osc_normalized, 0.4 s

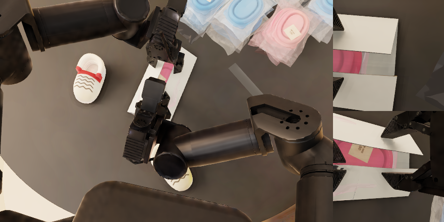R 352 88 50, 64 -2 -77, -3 -100 0, 8. L 452 106 36, 0 0 -100, 0 -100 0, 61. Camera 164 12 824, 18 6 -98, 30 -95 0

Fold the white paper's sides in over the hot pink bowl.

[-0.003, -0.004, -0.004, -0.003, 0.005, 0.002, 1.00, 0.004, 0.002, -0.003, -0.002, -0.008, 0.002, -0.20]
